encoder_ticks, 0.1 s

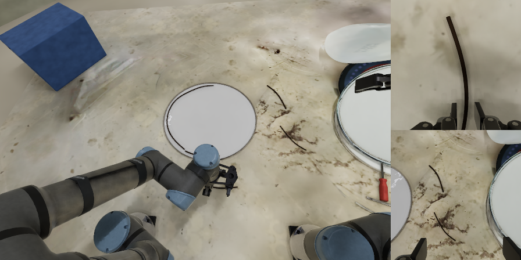R joints -73 -53 -112 -77 81 16, 374 -398 431, 49 -2 -87, -2 -100 1, 88. L joints -122 -86 -143 -42 90 67, 204 41 37, -1 0 -100, -98 17 1, 24. Camera -7 3 873, 49 12 -86, 7 -99 -10
1221,1444,779,1167,2966,2231,88,654,1073,424,1574,3074,2812,24

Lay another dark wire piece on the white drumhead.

1221,1444,779,1167,2966,2231,88,649,1067,420,1583,3073,2808,24
